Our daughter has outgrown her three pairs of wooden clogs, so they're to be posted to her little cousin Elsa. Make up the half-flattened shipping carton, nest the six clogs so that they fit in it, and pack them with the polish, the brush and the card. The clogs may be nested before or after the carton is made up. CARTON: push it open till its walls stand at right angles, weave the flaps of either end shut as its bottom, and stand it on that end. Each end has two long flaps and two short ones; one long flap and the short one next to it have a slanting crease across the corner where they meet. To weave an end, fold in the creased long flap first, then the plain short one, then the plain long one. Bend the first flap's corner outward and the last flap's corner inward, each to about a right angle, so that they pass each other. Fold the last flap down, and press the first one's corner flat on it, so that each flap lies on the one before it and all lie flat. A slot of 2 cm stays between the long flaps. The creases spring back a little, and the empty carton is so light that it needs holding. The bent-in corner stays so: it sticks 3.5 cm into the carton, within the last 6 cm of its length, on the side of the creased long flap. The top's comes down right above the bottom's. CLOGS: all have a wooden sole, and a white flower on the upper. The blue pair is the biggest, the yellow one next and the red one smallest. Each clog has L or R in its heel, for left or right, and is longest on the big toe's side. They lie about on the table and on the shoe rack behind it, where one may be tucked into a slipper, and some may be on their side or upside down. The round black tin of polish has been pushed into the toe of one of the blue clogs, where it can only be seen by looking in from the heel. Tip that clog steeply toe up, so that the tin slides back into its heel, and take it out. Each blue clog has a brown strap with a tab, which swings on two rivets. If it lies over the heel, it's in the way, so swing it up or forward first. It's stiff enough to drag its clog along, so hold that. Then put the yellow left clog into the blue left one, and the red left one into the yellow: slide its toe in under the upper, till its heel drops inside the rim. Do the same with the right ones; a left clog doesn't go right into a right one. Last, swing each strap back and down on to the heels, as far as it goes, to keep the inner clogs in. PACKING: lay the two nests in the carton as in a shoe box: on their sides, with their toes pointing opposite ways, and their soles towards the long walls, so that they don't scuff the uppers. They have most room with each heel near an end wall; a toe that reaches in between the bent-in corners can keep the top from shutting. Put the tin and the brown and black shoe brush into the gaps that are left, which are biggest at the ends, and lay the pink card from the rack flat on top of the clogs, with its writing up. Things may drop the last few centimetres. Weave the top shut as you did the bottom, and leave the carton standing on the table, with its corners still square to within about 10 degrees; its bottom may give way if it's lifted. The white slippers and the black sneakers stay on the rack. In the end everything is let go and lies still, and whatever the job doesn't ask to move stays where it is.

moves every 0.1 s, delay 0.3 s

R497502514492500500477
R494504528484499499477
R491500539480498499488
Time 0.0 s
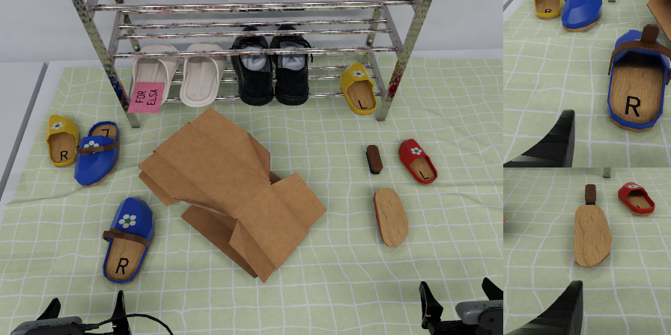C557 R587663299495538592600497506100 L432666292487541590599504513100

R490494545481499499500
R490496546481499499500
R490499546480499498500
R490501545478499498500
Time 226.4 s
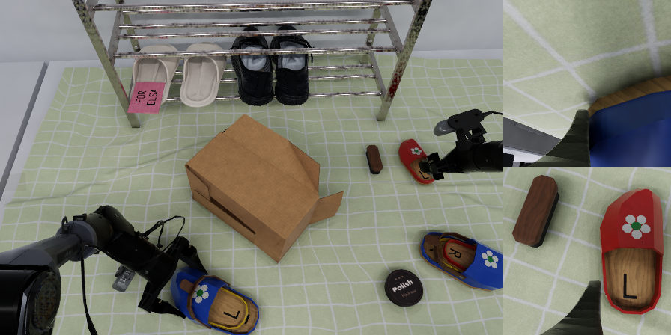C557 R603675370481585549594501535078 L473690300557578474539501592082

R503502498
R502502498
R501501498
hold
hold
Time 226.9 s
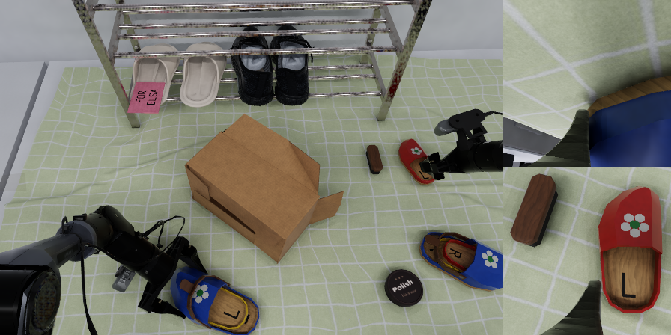C557 R604676370481585549594501535078 L473690300557578474539501592082

R498511501500502500500
R495520502499503501500
R494525503499503501500
R493524503500503501500
R493517503
R493512505
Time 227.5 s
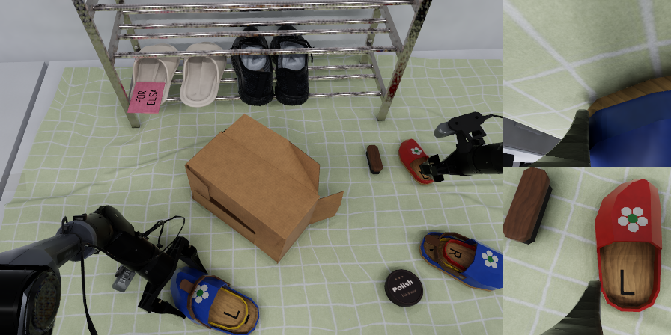C557 R604679370482586548595502533078 L473690300557578474539501592082

R494510506
R495510506
R495510506
R495508506501501500500
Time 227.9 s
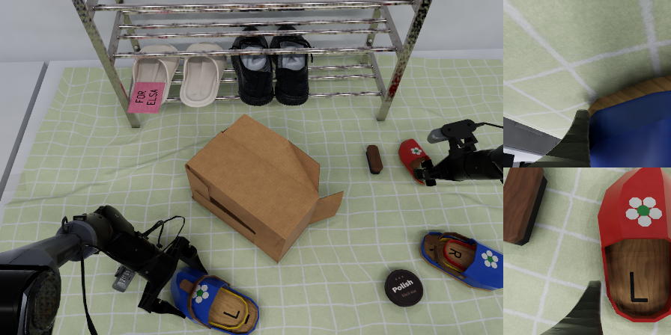C557 R603684371482586548595503530078 L473690300557578474539501592082

R495507507
R496505507
R497502506
R497499506
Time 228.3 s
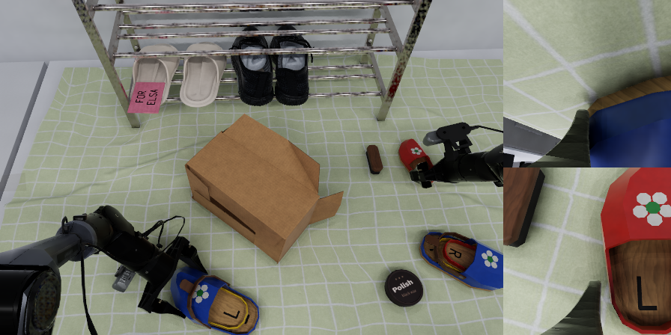C557 R602688371482586547595503530078 L473690300557578474539501592082

R497497506
R497497505
R498498504502500499460
R499499502501500500460
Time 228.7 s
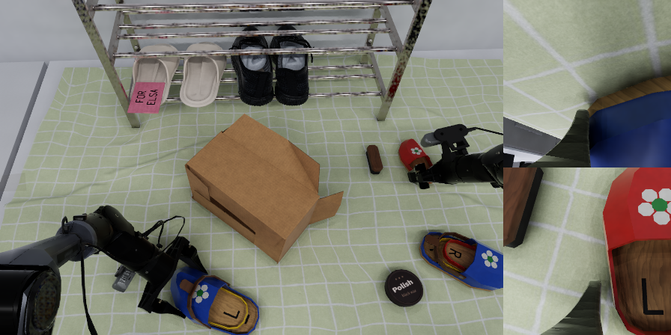C557 R602689372482587547595504530078 L473690300557578474539501592082

R500500501500500500460
R500500500500500500460
R500500500500500500460
R500500500500500500460
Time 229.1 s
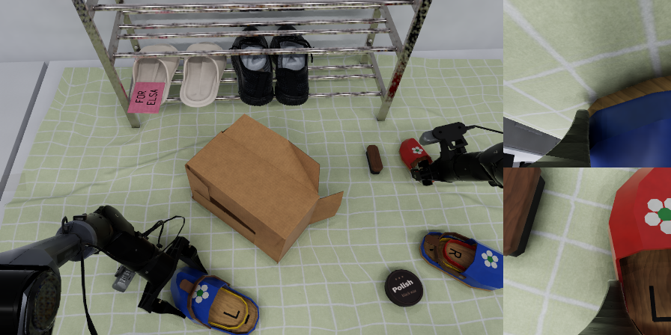C557 R601689373483586548596503529054 L473690300557578474539501592082

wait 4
R499484497
R498467494
R493463482499499500490
R488465472
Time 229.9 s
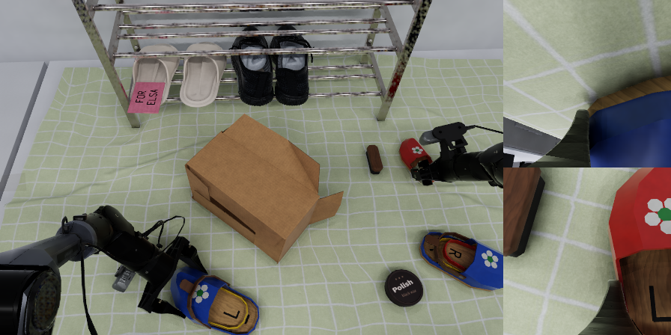C557 R601689373483586548596503529054 L473690300557578474539501592082

R484474463498497500490
R483482458497497500490
R482484456497497500490
R482484455497498500490
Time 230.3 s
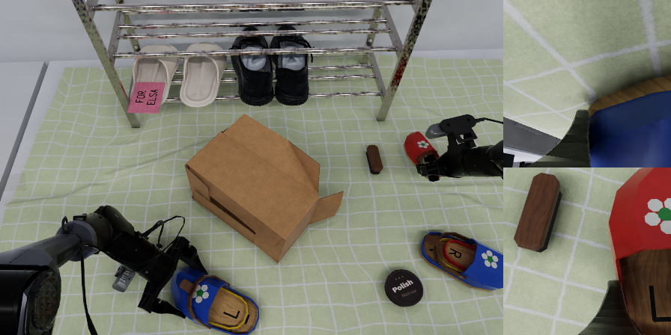C557 R600678368483585549596502529054 L473690300557578474539501592082

R487489468
R487490468498498500490
R486490464497498500490
R482488457497497500490
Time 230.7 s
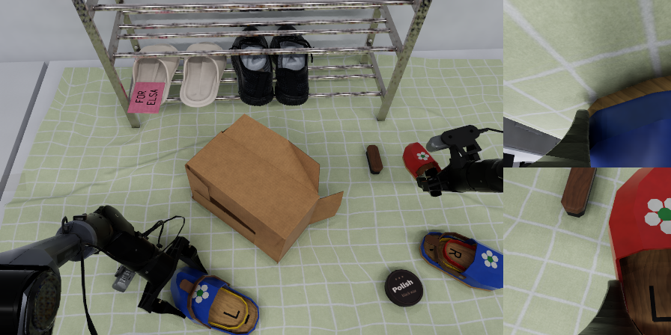C557 R595672356482586548595502532054 L473690300557578474539501592082

R486492467497498500490
R484494468497496500490
R481495465497494500490
R477495459497493500490
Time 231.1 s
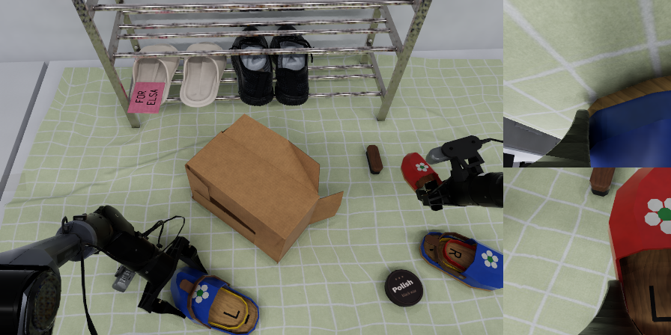C557 R591668346481586547594502533054 L473690300557578474539501592082

R483497468497495500490
R481499469497493499490
R477501468497491499490
R471501462497489499490
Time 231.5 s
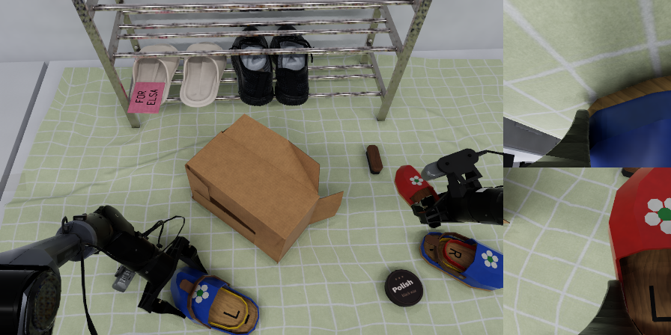C557 R585665336479587545592503539054 L473690300557578474539501592082

R479502470497492499490
R479503471497492499490
R477503469497491499490
R472503463497489498490
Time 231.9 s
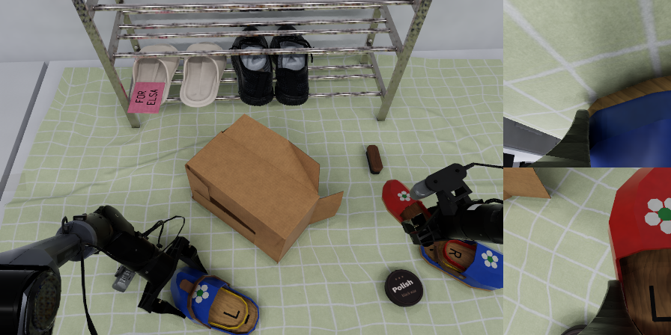C557 R577664328475587542588502547054 L473690300557578474539501592082

R480503471497491499490
R481504471497491498490
R478504469497491498490
R473503463497489498490
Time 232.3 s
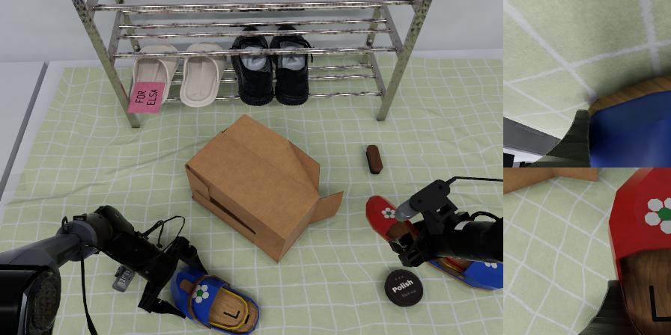C557 R569663319471588539583502556054 L473690300557578474539501592082

R482504471497492498490
R483504472497492498490
R479504469497491498490
R475504464497490498490
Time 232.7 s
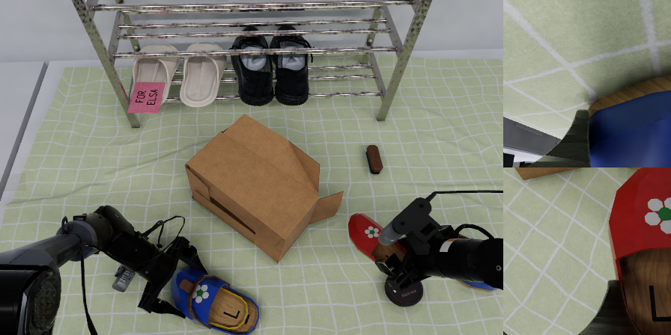C557 R561663310468588534575502566054 L473690300557578474539501592082

R484504473497493498490
R484504474498493498490
R480504473498491497490
R474504468498490497490
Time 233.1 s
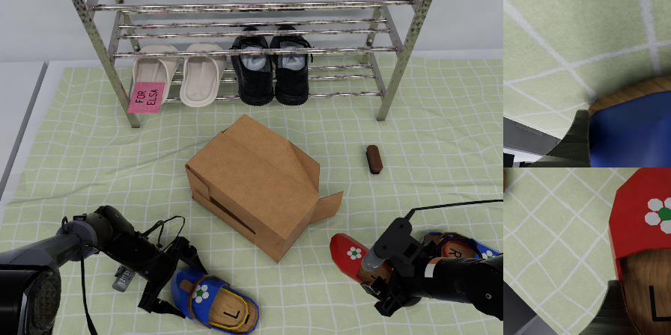C557 R552663300465589529567502574054 L473690300557578474539501592082

R483504478499493498490
R480504483500494498490
R473505486500493498490
R465506485500492498490
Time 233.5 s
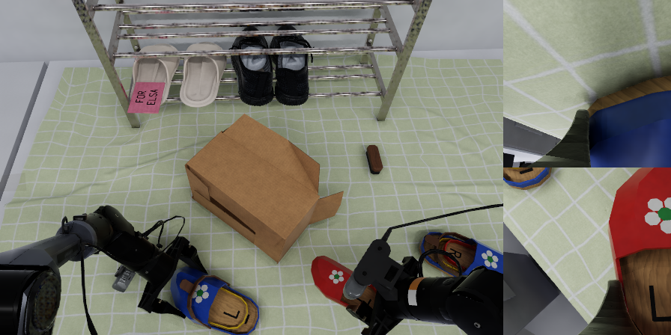C557 R545664292464590524559503581054 L473690300557578474539501592082

R474503492501495499490
R472504497501495500490
R466504499502495500490
R461505500502494500490
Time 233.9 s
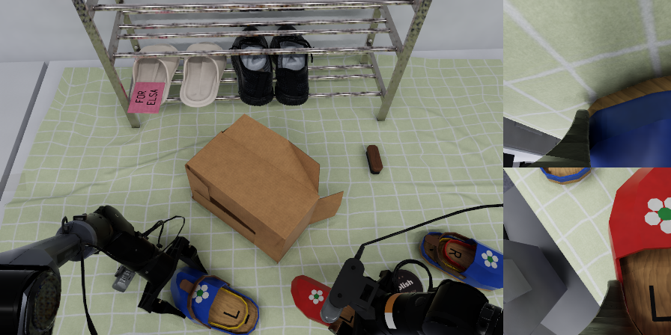C557 R537666285464591519552503586054 L473690300557578474539501592082

R469504500502496501490
R474504502502496501490
R477503502502496500490
R478503502502497500490
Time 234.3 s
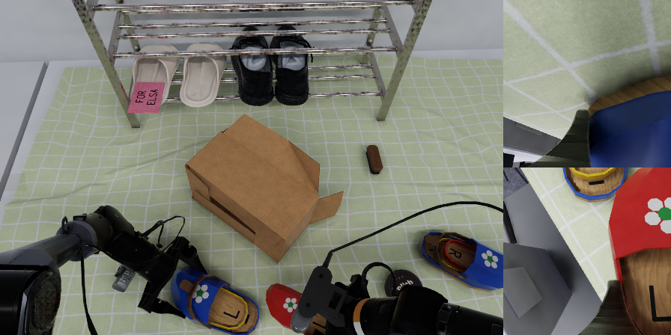C557 R526668283463591517546502589054 L473690300557578474539501592082

R481502502501497500490
R485502502
R488501502501498500490
R489501501
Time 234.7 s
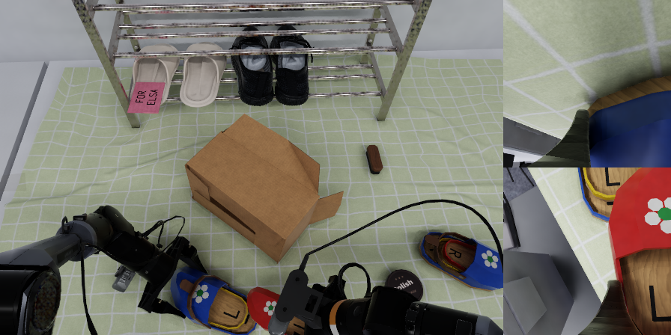C557 R519669283462591516542502591054 L473690300557578474539501592082

R489501501
R489501502501498501490
R490501502
R493500502
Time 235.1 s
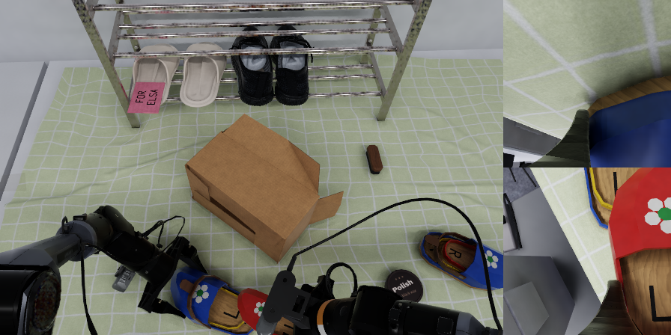C557 R515670283463592515541502591054 L473690300557578474539501592082

R495499502
R497499502
R498499501
hold
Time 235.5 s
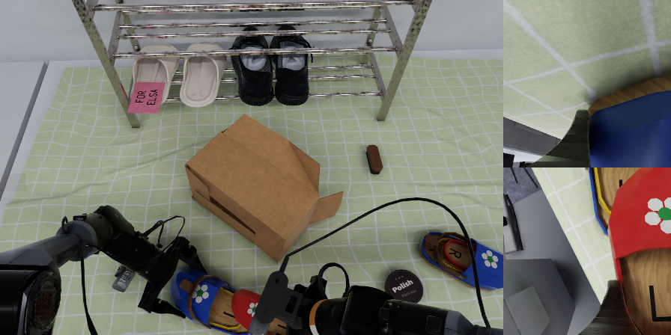C557 R513670283462591514540502592054 L473690300557578474539501592082

R499500501
hold
hold
hold
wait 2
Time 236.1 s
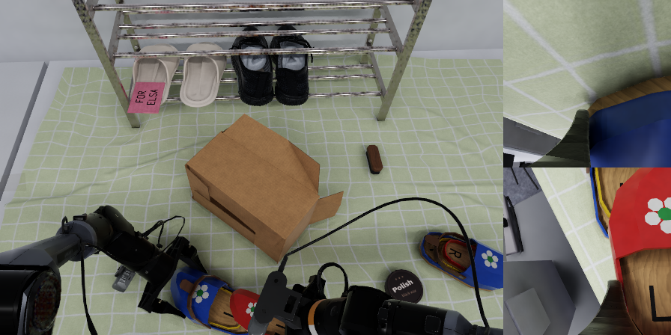C557 R512670283461591515539502592054 L473690300557578474539501592082

R498512501
R495524500500502501490
R489528503
R485527505500502501490
R480521508501501502490
R477515510
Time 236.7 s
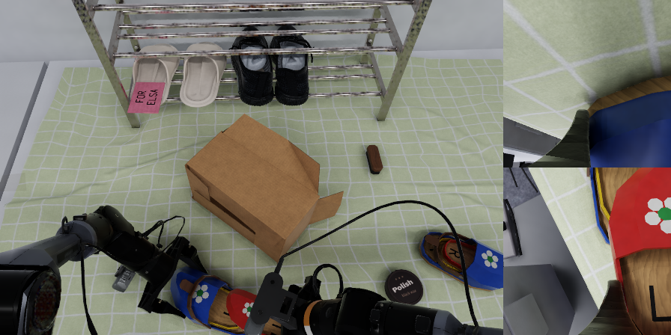C557 R510674284460591515540502592054 L473690300557578474539501592082

R475509511
R475505512
R476503511
R478503511
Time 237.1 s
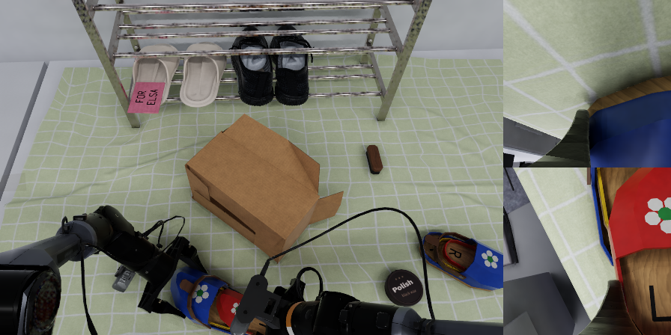C557 R504681286460590516540501592054 L473690300557578474539501592082

R480503510
R482503509500501501490
R485503508
R487503507
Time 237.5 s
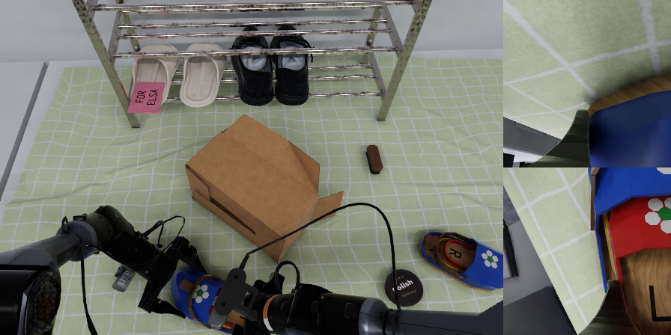C557 R495683289458589517540501592054 L473690300557578474539501592082

R490501506
R492501505500500501490
R494501504
R493500504
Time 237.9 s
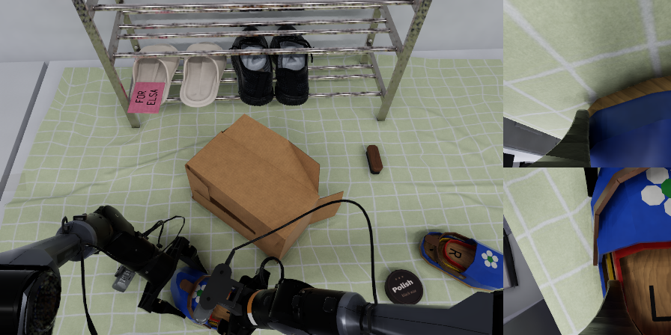C557 R490684291458589517540502592054 L473690300557578474539501592082

R493500505500501501490
R493500505
R495500504
R498500503
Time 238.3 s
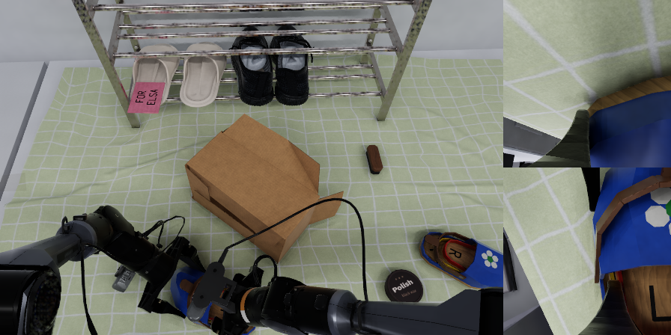C557 R487684292457589517539501592054 L473690300557578474539501592082

R498500502
R498500502
R498500502
R498500503
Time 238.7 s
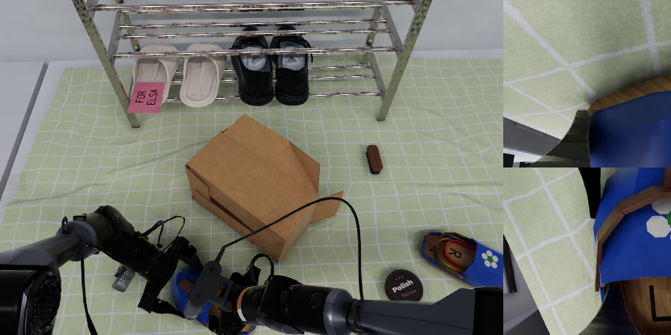C557 R486684293457589517539501592054 L473690300557578474539501592082

R498500503
R498500502
R498500502
R498500502
R498500502
R498500502500501501515
R498500502500501501515
R498500502500501501512
R497498503
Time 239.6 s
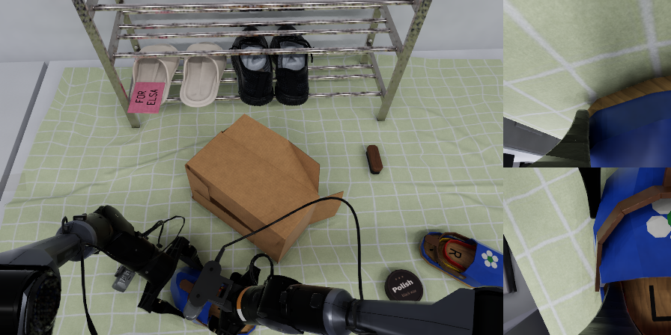C557 R486685293457589517539501592054 L473690300557578474540501592082

R497497502
R497497502
R504483499
R511469496
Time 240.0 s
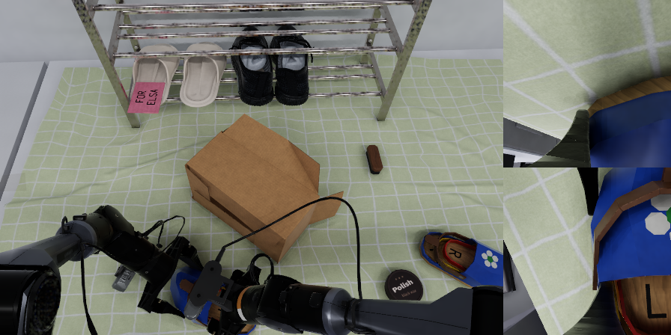C557 R486685293458589517539501592064 L473690300557578474540501592082

R508454497502500507476
R502443500505500511474
R496458503506499513486
R493476504506499512500
R493488505506498510500
R498496503504499506500
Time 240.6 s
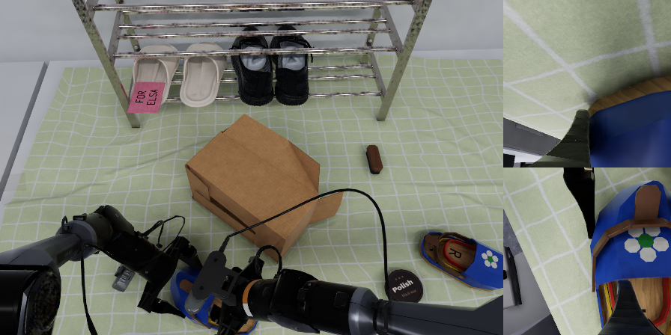C557 R485671293449583521540502592041 L473690300557578474540501592082

R500501503503499504500
R501503503503499504500
R501505503503499504500
R501508504503499503500
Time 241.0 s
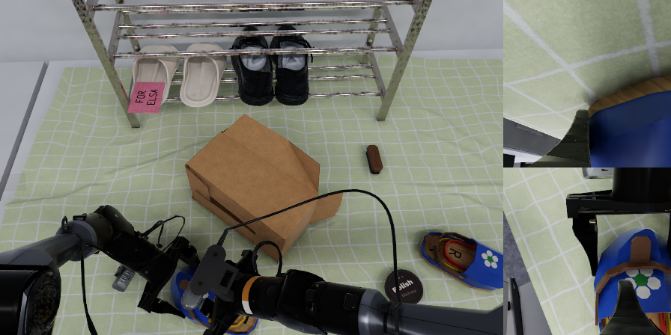C557 R480664295437573525539502592041 L473690300557578474540501592082

R501509504503499502500
R501510504503499502500
R503510502
R506510501
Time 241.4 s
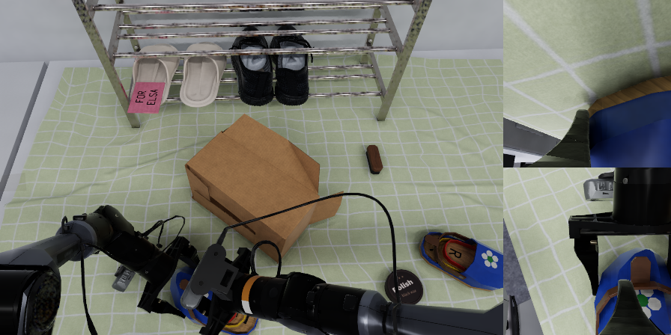C557 R477663296431567527538502592041 L473690300557578474540501592082

R508510500501500497500
R509510500500500496500
R510511500500500496500
R510511500500500496500
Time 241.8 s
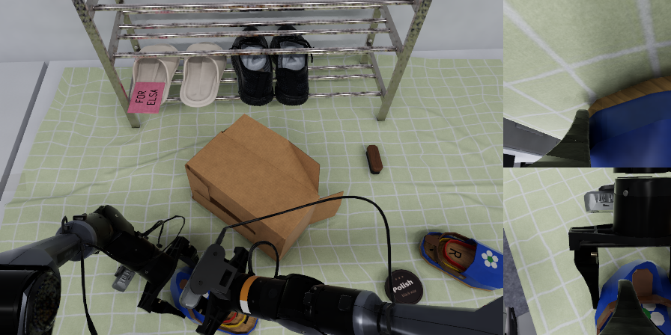C557 R475663297428563528538503593041 L473690300557578474540501592082

R508509499500500496500
R505504499
R503502499
R502501499
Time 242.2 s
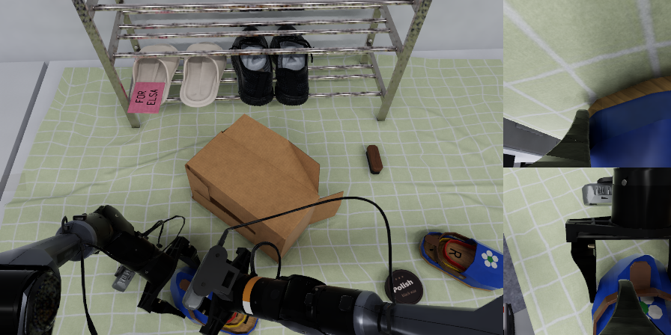C557 R477665297429565528537501593041 L473690300557578474540501592082

hold
hold
hold
hold
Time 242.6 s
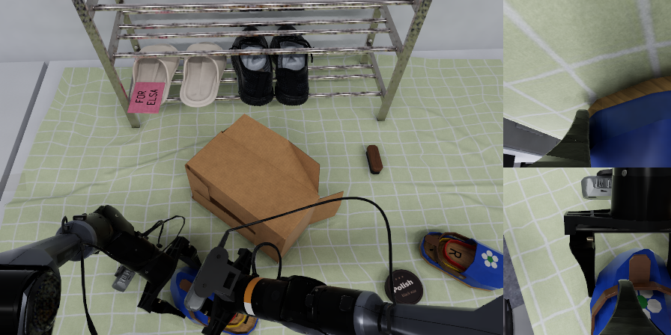C557 R477666297430566528537501593041 L473690300557578474540501592082

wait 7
R493507503
R487513505
R485514506
R484514507500500502500
R484511507
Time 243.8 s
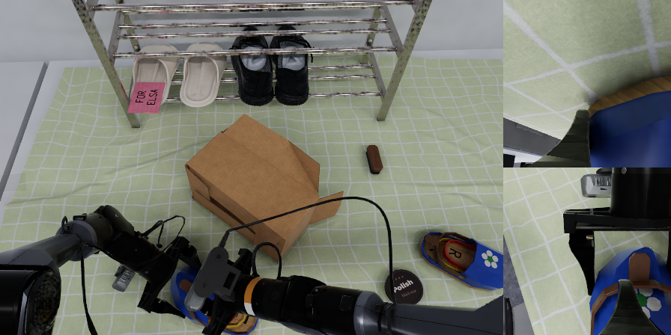C557 R477667297430566528537501593041 L473690300557578474540501592082

R485509506
R487507506
R490505505
R491504505
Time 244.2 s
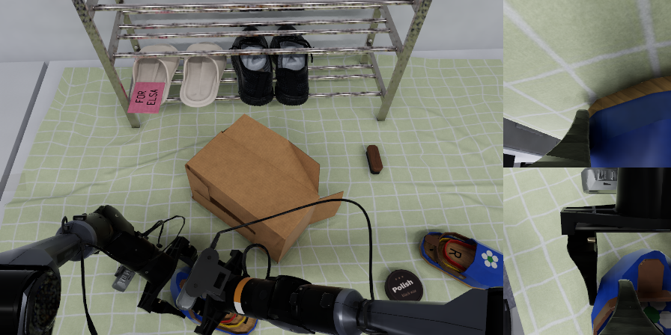C557 R473672298431567527537501593041 L473690300557578474540501592082

R491504505
R490505505
R490505505
R492503505
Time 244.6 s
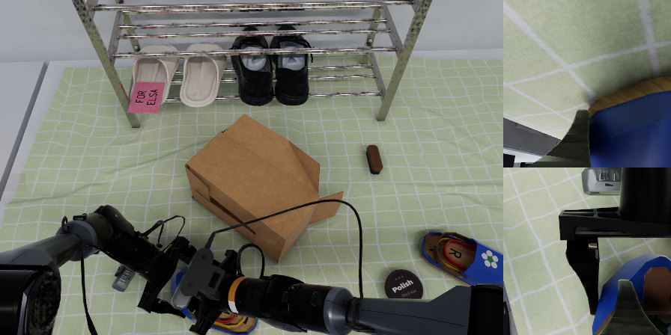C557 R471674299430567527537501593041 L473690300557578474540501592082

R494502504
R496500503
R496500503
R496500503501501502495
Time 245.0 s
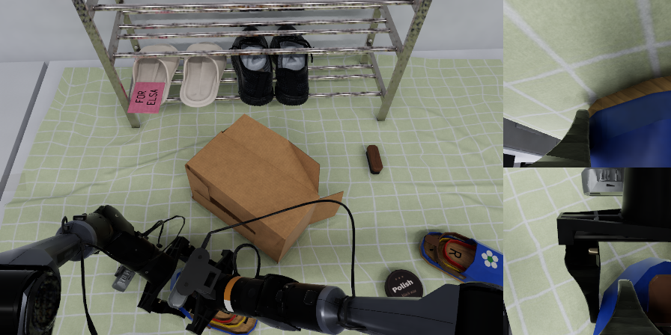C557 R470675300430567527537501593041 L473690300557578474540501592082

R496500503501501502495
R497500502501500501492
R498500502500500501492
R499500501500500500492
R500500500500500500492
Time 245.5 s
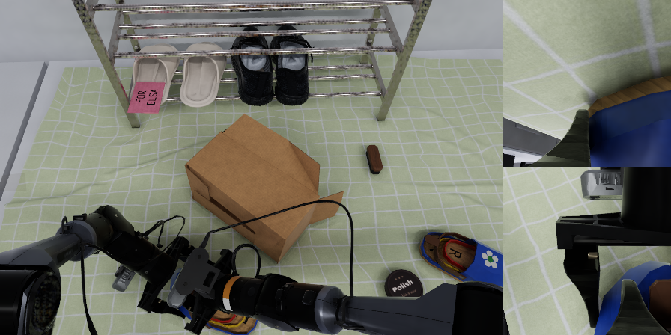C557 R469675300430566527537501593035 L473690300557578474540501592082

R500500500500500500492
R500501500500500500492
R500501500500500500492
R500500500500500500492
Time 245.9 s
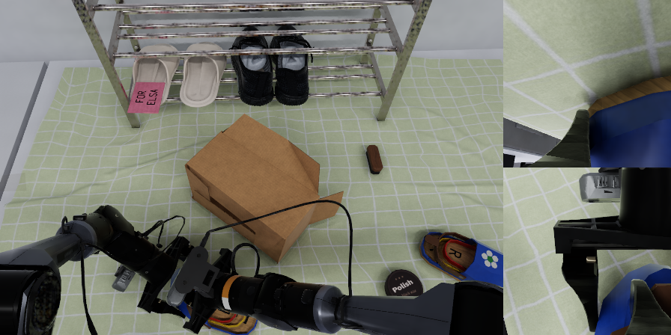C557 R469675301429565528538501593023 L473690300557578474540501592082

R501500500500500500493
R501500501500500500495
R500501501500500500506
R500500501
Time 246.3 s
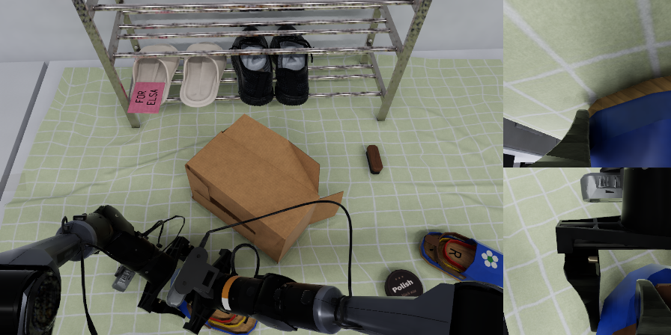C557 R469675300429565527537501593018 L473690300557578474540501592082

R500500500
hold
hold
R499495501501500501500
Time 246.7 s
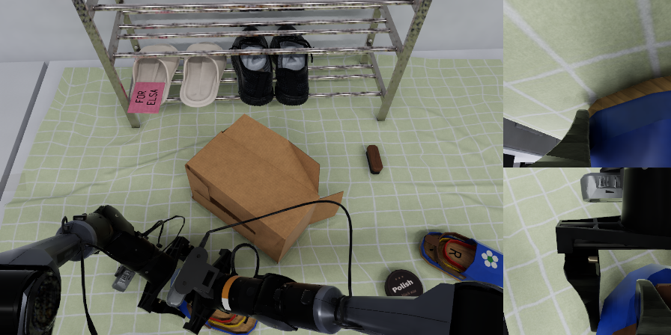C557 R469675300429565527537501593018 L473690300557578474540501592082

R498489501501500502500
R505484499500500499500
R511480496498500496500
R518480493497500492500
R522480490496500490500 L497501501
R528487487494500488500 L495502502
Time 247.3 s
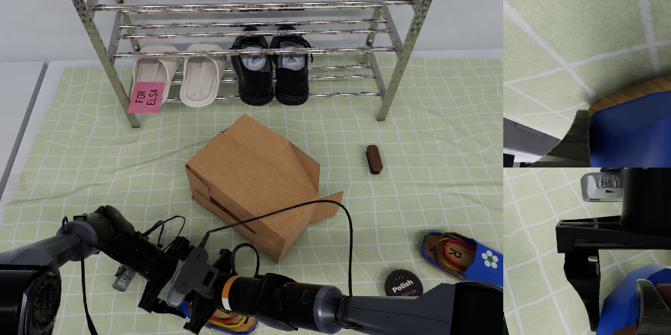C557 R469675300430566527537501593018 L473690300557578474540501592082

R534495485492500485500 L495502502
R539503482492500483500 L495502502
R542509481491500481500 L496501502
R545514479491500481500 L496501502
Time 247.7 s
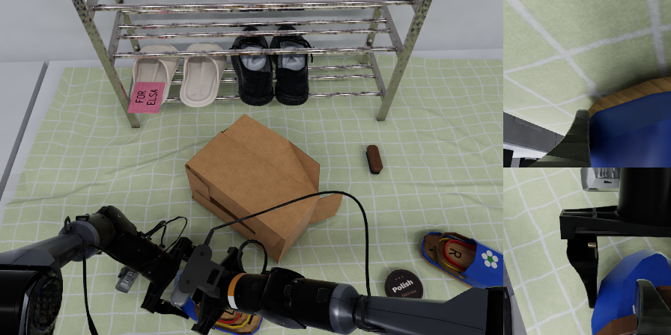C557 R475670298437573525537500593018 L475689299558577474539501592082

R549519478492500482500 L497500502
R552524477492500482500 L497500502
R554530475491500481500 L498500502
R555535475491500480500 L498500502
